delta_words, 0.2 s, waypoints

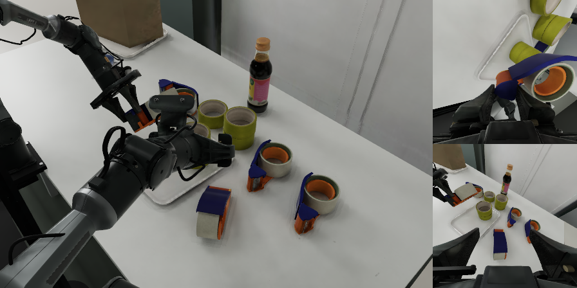R -28 485 511, 31 58 75, 95 -19 -25, 100. L -223 620 777, 54 66 -52, 79 -61 4, 40. Camera 749, 0 69 73, 100 0 0

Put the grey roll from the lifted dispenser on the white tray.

R left 22 up 14 away 75 tipnear 7 ccw 14 tipright 1 L right 7 up 4 near 10 tipnear 9 ccw 9 close 40
